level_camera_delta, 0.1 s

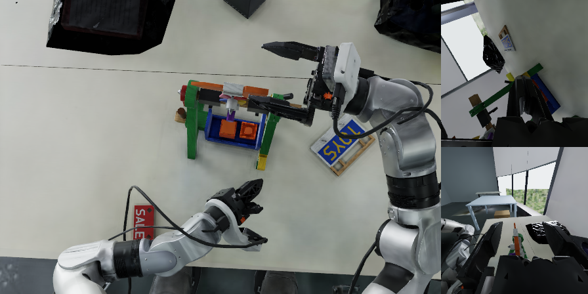R 56 504 222, -97 -1 26, 26 -2 97, 67. L 70 767 116, 66 44 61, -57 82 1, 0. Camera 834, 0 97 24, 100 0 0

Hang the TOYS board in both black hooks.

R508507527485526511509 L499500501500500500500
